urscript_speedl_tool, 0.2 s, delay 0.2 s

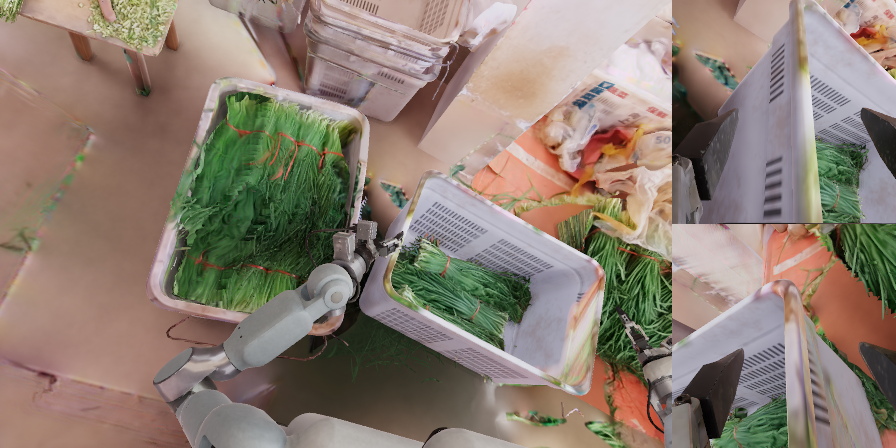R 1074 1022 208, 5 47 88, 74 58 -35, 77. L 381 1011 399, 63 44 64, 73 -62 -29, 77. Camera 1411, 21 91 36, 97 -23 0

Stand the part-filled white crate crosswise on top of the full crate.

speedl(in_tool([-0.050, 0.000, 0.073, 0.01, -0.02, 0.00]), a=5) # right
rq_move(61) # right
speedl(in_tool([-0.050, 0.000, 0.069, 0.00, -0.01, -0.01]), a=5) # left
rq_move(60) # left
